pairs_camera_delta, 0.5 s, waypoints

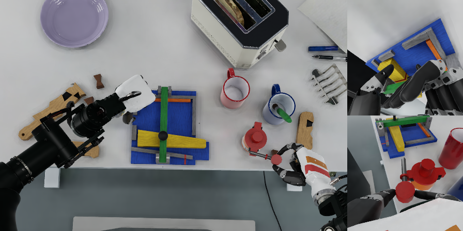R 260 113 1161, -75 -16 64, 34 -93 16, 25, tips -50 108 195, -57 155 213, -54 106 159, -75 108 152, -95 111 146. L -92 -9 1235, 17 52 84, 62 -72 32, 36, tips 34 108 189, 38 177 197, 42 129 142, 58 138 132, 77 145 123. Camera 1260, 0 -22 -97

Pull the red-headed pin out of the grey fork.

R: position x=+157 y=-67 z=+69 rotation rx=-2.0 ry=+2.2 rz=+18.2 grip=-25 index index_x=+0 index_y=+0 index_z=+0 | L: position x=+0 y=+0 z=+0 rotation rx=-0.1 ry=+0.0 rz=+0.1 grip=+6 thumb thumb_x=+0 thumb_y=+1 thumb_z=+0 index index_x=+0 index_y=-1 index_z=+0
